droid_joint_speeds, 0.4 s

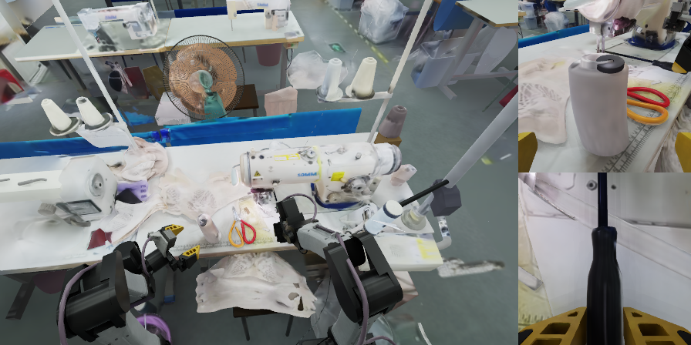R joints 16 99 49 -11 5 9, 371 -136 29, 49 6 -87, 10 -99 -1, 21. L joints 20 104 22 60 70 19, 335 190 99, 63 -77 -13, -77 -63 3, 89. Camera -52 -22 871, 64 -4 -77, -8 -100 -2

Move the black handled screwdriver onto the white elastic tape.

[-0.01, -0.01, 0.00, -0.01, 0.00, -0.01, 0.96, 0.00, 0.00, 0.00, 0.00, 0.00, 0.00, 0.05]
